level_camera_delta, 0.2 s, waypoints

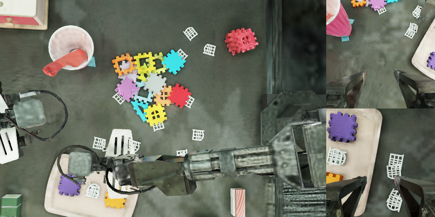R -26 799 -89, -29 96 2, 5 0 100, 46. L -201 736 7, 37 92 11, 30 -1 -95, 51. Camera 840, 13 99 4, 99 -13 0

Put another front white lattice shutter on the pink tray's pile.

R506498512499496502499 L500500500500500500500
